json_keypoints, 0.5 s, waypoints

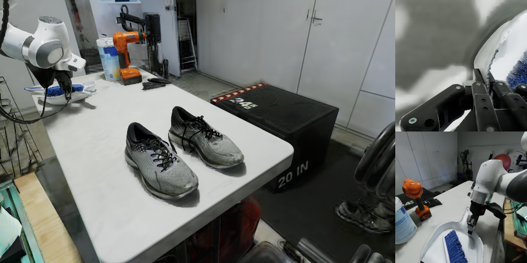R 376 488 36, 0 38 -92, -1 92 38, 8. Camera 145 -606 436, 57 63 -53, 73 -68 -3
{"arm": {"points": [376.1, 442.0, 147.1, 376.4, 475.3, 31.0, 376.0, 500.9, 41.7]}}

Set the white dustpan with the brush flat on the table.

{"arm": {"points": [375.4, 440.9, 179.1, 375.7, 477.8, 64.5, 375.5, 496.3, 72.2]}}
